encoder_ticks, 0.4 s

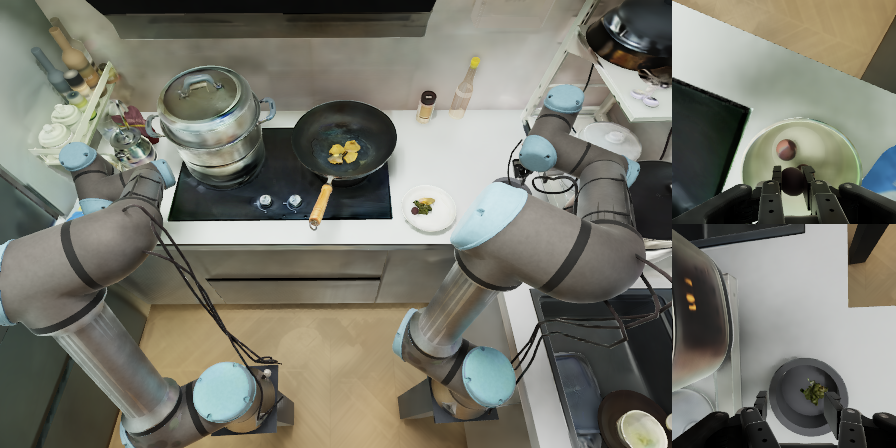R joints 54 -78 101 -120 -101 -32, 521 -553 191, 0 -22 -98, 8 97 -22, 55. L joints 113 -60 95 -136 -95 3, 587 645 69, 21 0 -98, -33 94 -7, 22. Camera -97 48 1067, 50 -2 -87, -5 -100 0
2662,1160,3192,684,903,1682,55,3331,1371,3130,497,970,2080,22

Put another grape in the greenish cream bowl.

2662,1160,3192,684,903,1682,56,3323,1409,3115,471,972,2072,23
